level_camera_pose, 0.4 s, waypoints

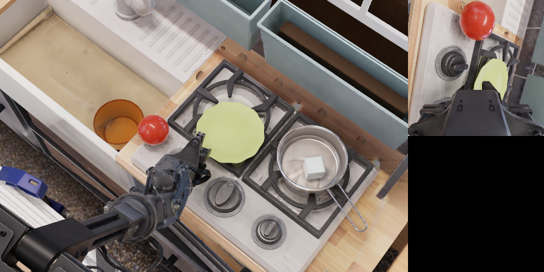R -8 799 316, 26 71 65, 26 -70 66, 18. Camera 848, 0 92 40, 100 0 0
R498700329526571565526430566018

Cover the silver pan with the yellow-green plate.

R498700329526573564526431568017
